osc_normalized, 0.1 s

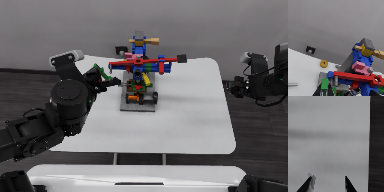R 306 -307 190, 40 20 -89, 2 -98 -22, 34. L 311 123 281, 96 -11 -28, 1 -92 38, 7. Camera 0 -1 700, 48 -2 -88, 1 -100 3

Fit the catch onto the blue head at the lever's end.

[0.000, 0.000, 0.000, 0.000, 0.000, 0.000, 0.20, 0.016, 0.006, -0.011, 0.011, -0.008, -0.011, 1.00]
